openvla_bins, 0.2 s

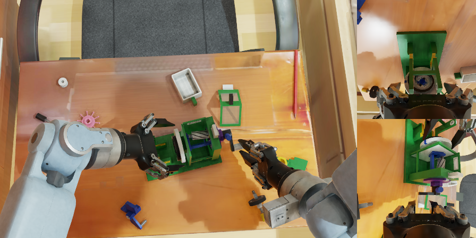R 137 61 1082, -42 -35 84, -18 -87 -46, 27. L -1 56 1066, 68 2 73, -24 -94 26, 89. Camera 1099, 0 -31 -95

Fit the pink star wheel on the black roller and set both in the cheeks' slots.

135 135 115 127 128 130 70 128 128 128 128 128 128 221
